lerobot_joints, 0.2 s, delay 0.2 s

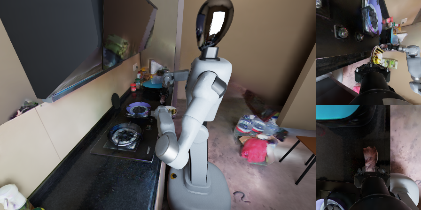R joints -98 25 48 100 151 2 71, 313 -556 20, 14 -9 -99, -99 1 -14, 46. L joints 35 -44 47 -119 -131 18 -27, 227 -132 93, -3 -83 -56, -2 -56 83, 4. Camera 147 849 728, 14 -87 -48, -99 -16 0
{"right_j1.pos": -98.1, "right_j2.pos": 25.1, "right_j3.pos": 48.4, "right_j4.pos": 100.4, "right_j5.pos": 151.2, "right_j6.pos": 1.9, "right_j7.pos": 71.1, "right_grip.pos": 45, "left_j1.pos": 34.6, "left_j2.pos": -44.1, "left_j3.pos": 47.3, "left_j4.pos": -119.3, "left_j5.pos": -130.6, "left_j6.pos": 17.7, "left_j7.pos": -27.4, "left_grip.pos": 4}

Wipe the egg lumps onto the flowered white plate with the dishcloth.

{"right_j1.pos": -98.1, "right_j2.pos": 25.1, "right_j3.pos": 48.4, "right_j4.pos": 100.4, "right_j5.pos": 151.2, "right_j6.pos": 1.9, "right_j7.pos": 71.1, "right_grip.pos": 1, "left_j1.pos": 35.6, "left_j2.pos": -39.4, "left_j3.pos": 46.5, "left_j4.pos": -120.9, "left_j5.pos": -130.5, "left_j6.pos": 17.9, "left_j7.pos": -24.5, "left_grip.pos": 0}
